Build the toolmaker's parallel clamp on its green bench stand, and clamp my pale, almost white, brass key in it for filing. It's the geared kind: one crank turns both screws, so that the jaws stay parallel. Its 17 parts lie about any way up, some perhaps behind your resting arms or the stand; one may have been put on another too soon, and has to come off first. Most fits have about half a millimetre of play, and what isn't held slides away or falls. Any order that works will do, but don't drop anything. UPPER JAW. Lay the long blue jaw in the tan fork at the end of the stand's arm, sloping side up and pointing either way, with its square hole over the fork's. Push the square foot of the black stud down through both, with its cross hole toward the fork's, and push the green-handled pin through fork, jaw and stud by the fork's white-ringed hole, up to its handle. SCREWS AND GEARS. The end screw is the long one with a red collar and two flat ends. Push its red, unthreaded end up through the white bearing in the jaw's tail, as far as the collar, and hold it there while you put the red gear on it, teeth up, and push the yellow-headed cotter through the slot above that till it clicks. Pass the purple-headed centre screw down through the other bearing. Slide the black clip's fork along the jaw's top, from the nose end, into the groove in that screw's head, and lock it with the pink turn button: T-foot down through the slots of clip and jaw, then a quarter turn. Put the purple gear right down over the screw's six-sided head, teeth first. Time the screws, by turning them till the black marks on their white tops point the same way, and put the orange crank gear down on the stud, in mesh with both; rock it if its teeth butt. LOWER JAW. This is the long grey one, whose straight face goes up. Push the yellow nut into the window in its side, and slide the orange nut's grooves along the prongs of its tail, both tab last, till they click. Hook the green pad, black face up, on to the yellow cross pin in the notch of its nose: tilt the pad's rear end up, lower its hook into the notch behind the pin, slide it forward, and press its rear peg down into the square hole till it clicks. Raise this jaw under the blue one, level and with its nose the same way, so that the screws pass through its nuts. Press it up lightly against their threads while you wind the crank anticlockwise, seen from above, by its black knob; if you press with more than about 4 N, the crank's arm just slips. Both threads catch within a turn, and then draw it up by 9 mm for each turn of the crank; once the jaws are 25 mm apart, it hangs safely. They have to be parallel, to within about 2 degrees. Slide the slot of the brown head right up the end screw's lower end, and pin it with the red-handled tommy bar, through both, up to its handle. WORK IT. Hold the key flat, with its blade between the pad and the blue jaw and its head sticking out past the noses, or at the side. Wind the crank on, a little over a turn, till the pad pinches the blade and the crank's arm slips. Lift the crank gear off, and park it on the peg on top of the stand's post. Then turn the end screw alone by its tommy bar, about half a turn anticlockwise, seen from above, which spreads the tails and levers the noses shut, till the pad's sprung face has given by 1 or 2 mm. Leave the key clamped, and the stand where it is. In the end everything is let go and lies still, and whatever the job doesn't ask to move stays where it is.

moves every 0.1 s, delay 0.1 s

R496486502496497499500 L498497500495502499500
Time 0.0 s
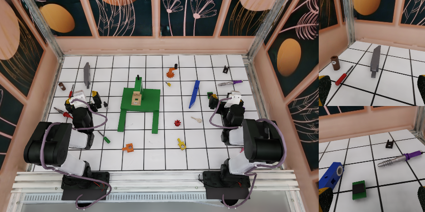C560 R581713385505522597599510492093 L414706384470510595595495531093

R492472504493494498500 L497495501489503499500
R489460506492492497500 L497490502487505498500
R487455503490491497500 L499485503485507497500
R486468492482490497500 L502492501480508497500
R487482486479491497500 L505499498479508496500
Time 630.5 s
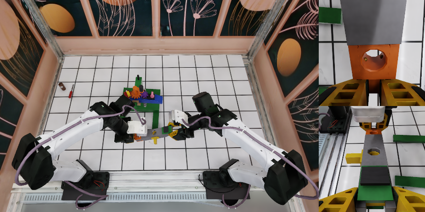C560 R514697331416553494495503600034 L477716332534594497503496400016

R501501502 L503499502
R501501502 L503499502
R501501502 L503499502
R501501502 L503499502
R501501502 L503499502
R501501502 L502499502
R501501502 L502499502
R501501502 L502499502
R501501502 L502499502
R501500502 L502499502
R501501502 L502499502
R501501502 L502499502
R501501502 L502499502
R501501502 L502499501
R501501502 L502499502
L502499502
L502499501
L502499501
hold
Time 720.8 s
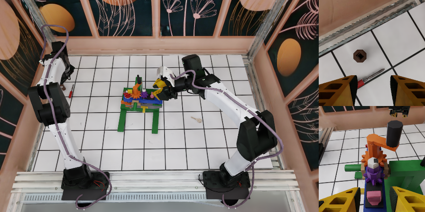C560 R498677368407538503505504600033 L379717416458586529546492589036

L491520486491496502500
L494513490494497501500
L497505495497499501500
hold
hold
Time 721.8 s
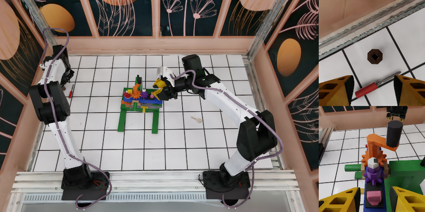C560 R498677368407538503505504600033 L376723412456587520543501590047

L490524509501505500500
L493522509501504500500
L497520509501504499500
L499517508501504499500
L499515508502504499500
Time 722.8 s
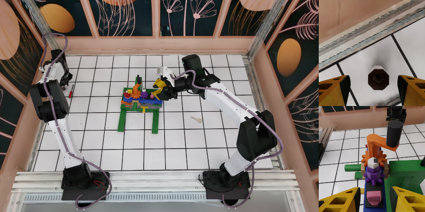C560 R498677368407538503505504600033 L371731414455587519543503590051

L501508507502504498500
L502506507503504498500
L503507506502504498500
L503507506502504498500
L504507506502504498500
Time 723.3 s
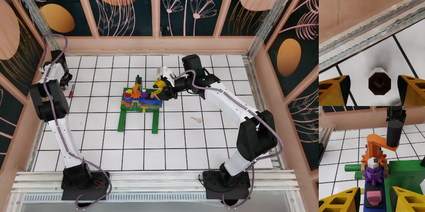C560 R498677368407538503505504600033 L370732414455587520544502590051

L503507504501503498500
L503506502
L502504501
L501503500
L500502499
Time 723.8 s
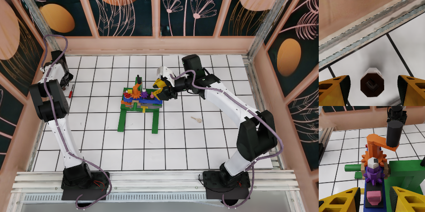C560 R498677368407538503505504600033 L371733416457587523546500589051

hold
hold
hold
L500500499500500500460
L500500499500500500460
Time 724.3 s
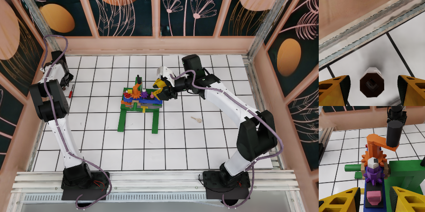C560 R498677368407538503505504600033 L371734415457587522546500589042

L500500499500500500468
L500499500500500501479
L500499500500500500479
L500499500500500500479
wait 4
R509496493503497500506 L502484500
R517492486505493500506 L504470500500501500490
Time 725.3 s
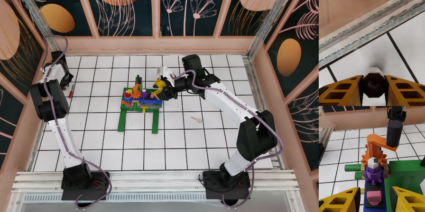C560 R499677368407538503505504600035 L371734415457587522546500589022

R525488478506490500500 L506455499500502500490
R521486477504491500500 L505455501
R521482470505488501500 L513449499502508500490
R522480465506486502500 L522444496503513500490
R524477465507486502500 L526438495504516500490
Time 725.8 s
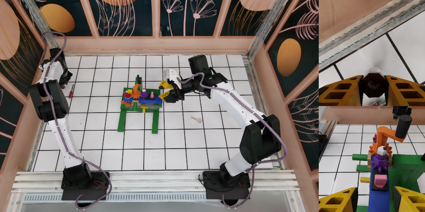C560 R506677364408540499498497600039 L372729415458588521549502587022

R524472461508485502500 L531435492504519500490
R522469457510484502500 L537440491503521500490
R520471457509485502500 L538452490501521499490
R513467451510488500500 L543453487501524499490
R506461446512491499500 L546450484501526499490
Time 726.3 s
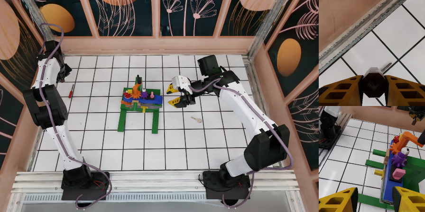C560 R514671354410542492484484597039 L380712413464587533565499576022

R502467457509494500500 L547447481502527499490
R501477471505496499500 L547445482503527500490
R502491488 L540453484503523500490
R501499495498500497500 L540458482502522500490
R501499495 L541462480502523499490
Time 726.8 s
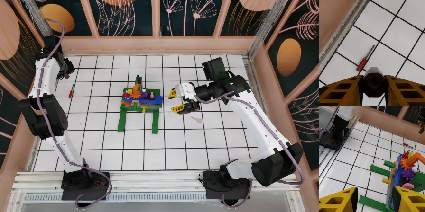C560 R515662343410542491478474594039 L392697408474586543584498555022

R500498495 L538466480502521499490
R500497495 L540462479503522500490
R499497496 L541459478504523500490
R500499498 L539463479503521500490
L540463477504522500490
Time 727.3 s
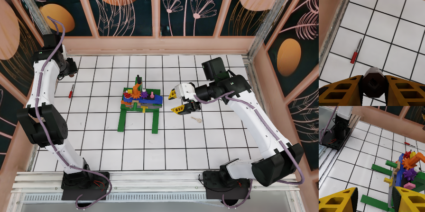C560 R515662342411544491478475594039 L403687403484586549594498534022

L541463475504523500490
L538467477504521500490
L540465475504523500490
L542465473504524500490
L537469475504521500490
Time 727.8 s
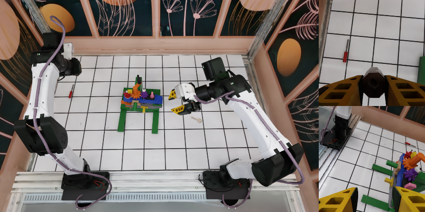C560 R515662342411544490478475594039 L413679397495584554599499511022

L539465474505522500490
L540462472507524500490
L536466475506521500490
L538463473507523500490
L540461471508524500490
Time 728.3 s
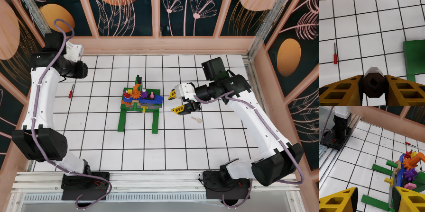C560 R515662342411544490478475594039 L424673390507584554599501487022

L535464475508521499490
L537461473509522499490
L539459470509525500490
L545459467510528500490
L546459464510530500490
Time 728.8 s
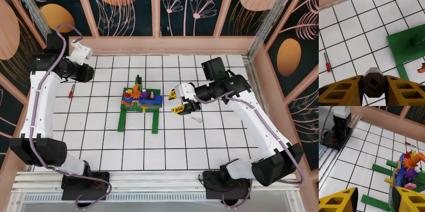C560 R515662342411544490478475594039 L435667384518582554593503463022

L545462462510531500490
L544464462510531500490
L543468463510531500490
L543469463510531499490
L541470463510531499490
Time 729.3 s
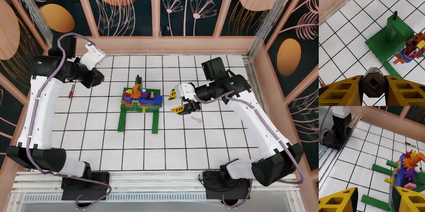C560 R515662342411544490478475594039 L449661375534580550575509434022

L540471463511531499490
L540473463511531499490
L539475463511531499490
L538476465511531498490
L537478465511530498490
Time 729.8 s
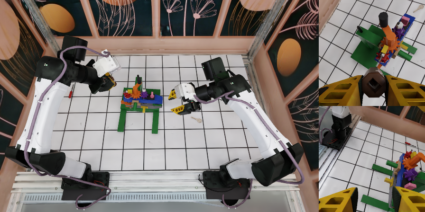C560 R515662342411544490478475594039 L462658366548578541547516413022

L537480466511530498490
L537481466511530497490
L537484467511530497490
L536487468510530497490
L537491469510531497490
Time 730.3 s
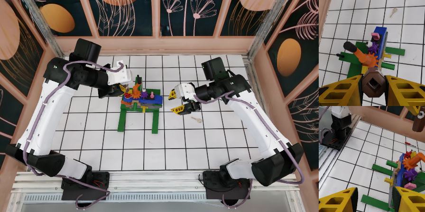C560 R515662342411544490478475594039 L475658358558576529515525404022

L537495471510531497490
L538500472509530497490
L539504474509530497490
L538505476509529496490
L534503479508526495490
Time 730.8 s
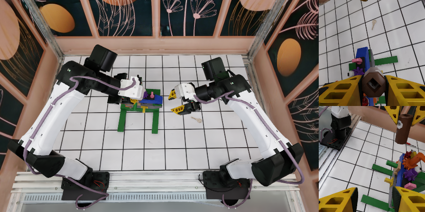C560 R515662342411544490478475594039 L487661349564576515481534408022

L530501481507522495490
L522496486506516494490
L519495486505514494490
L517495486504513494490
L518496484503513495490
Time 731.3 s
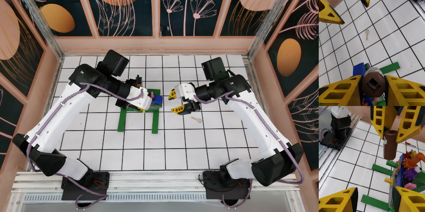C560 R515662342411544490478475594039 L494664346566575507464540416022

L517496484502512495490
L516496485502511495490
L515496486501510495490
L515496486501510495490
L515495486501510495490
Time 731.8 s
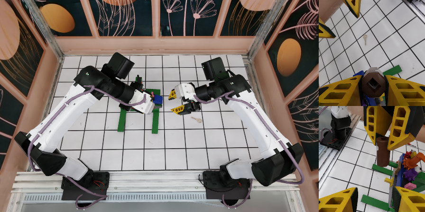C560 R515662342411544490478475594039 L497666344566575504456543421022

L512494487500508495490
L510493488500507495490
L509493489499505495490
L508492489499505495490
L508492489499505495490
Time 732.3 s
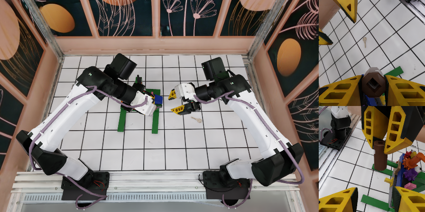C560 R515662342411544490478475594039 L498667343566575502453544423022

L508492489499505495490
L507493490499504496490
L504494493500502497490
L502495496
L500496498
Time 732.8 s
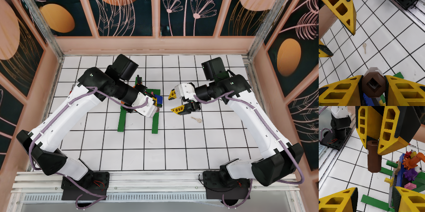C560 R515662342411544490478475594039 L501666341569573498451544425022

L499497499
L498497499
L498497499
L498498499
L498498499
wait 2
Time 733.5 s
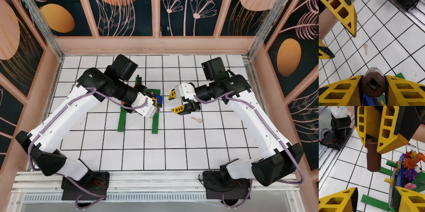C560 R515662342411544490478475594039 L501665340569572499452545425022

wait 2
R495502499499499501500
R489503498
R485505497498498501500
R481506498
R481508501498499500500
